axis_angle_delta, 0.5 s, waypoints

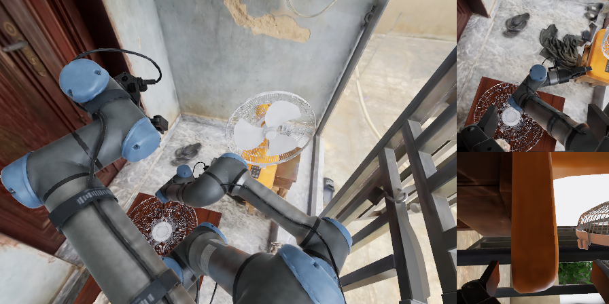R 587 -14 82, 20 -98 5, -1 5 100, 87. L 374 273 667, 47 -1 -88, 2 -100 2, 88. Camera -103 27 1153, 63 0 -77, 0 -100 0

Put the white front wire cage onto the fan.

right position: -0.6 1.9 -0.2; rotation: 0.75 -0.18 -0.64 0.4
